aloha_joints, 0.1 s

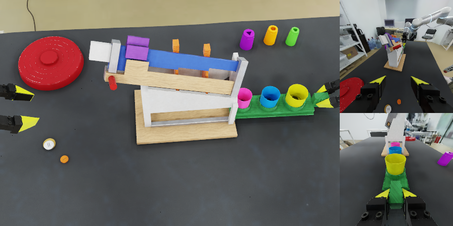R joints -31 -44 30 84 -20 33 -85, 686 -348 33, 1 75 -66, 100 -1 0, 21. L joints 20 -9 -5 119 -12 48 102, 580 309 227, 22 -76 -61, -96 -28 0, 54. Camera 182 68 842, 52 -3 -85, -7 -100 0
[0.342, -0.163, -0.085, 2.083, -0.206, 0.833, 1.775, 0.63, -0.549, -0.763, 0.530, 1.472, -0.345, 0.577, -1.486, 0.25]

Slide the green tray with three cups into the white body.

[0.342, -0.163, -0.085, 2.083, -0.206, 0.833, 1.775, 0.63, -0.544, -0.779, 0.533, 1.450, -0.343, 0.558, -1.498, 0.09]
